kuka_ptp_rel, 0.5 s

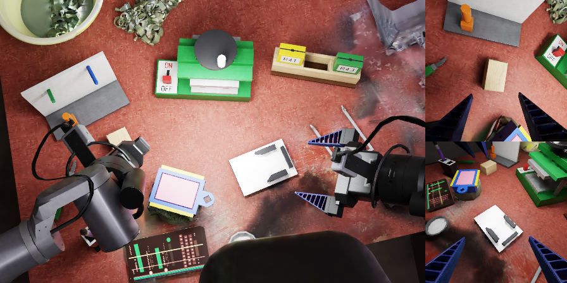R joints -27 -83 64 -110 17 -19 -27, 297 -167 105, 31 78 -54, 92 -38 -1, 102. L joints -33 55 -51 -125 24 80 -15, 371 191 84, 50 3 -86, 50 -82 26, 75. Camera 133 36 1120, 23 -3 -97, -12 -99 0

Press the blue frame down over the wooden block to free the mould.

R: GRIP(103.4)
L: PTP_REL {A1 -7.58, A2 -21.71, A3 -2.81, A4 1.93, A5 1.10, A6 28.60, A7 -20.48}
L: GRIP(103.4)
